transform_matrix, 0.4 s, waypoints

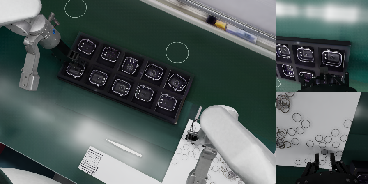R 356 -214 37, 0 0 -100, -21 98 0, 26. L 391 221 72, 4 -30 -95, -11 95 -30, 0. Camera 171 -111 953, 25 13 -96, 46 -89 0
right matrix: -0.978 -0.210 0.002 0.356 -0.210 0.978 0.004 -0.214 -0.003 0.003 -1.000 0.037; gripper: 0.026
left matrix: -0.993 -0.111 0.036 0.391 -0.116 0.948 -0.297 0.221 -0.001 -0.299 -0.954 0.072; gripper: 0.000

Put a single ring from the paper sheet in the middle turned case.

right matrix: -0.975 -0.224 0.004 0.355 -0.224 0.975 -0.003 -0.214 -0.003 -0.004 -1.000 0.036; gripper: 0.025
left matrix: -0.993 -0.115 0.036 0.391 -0.120 0.948 -0.294 0.224 -0.001 -0.297 -0.955 0.071
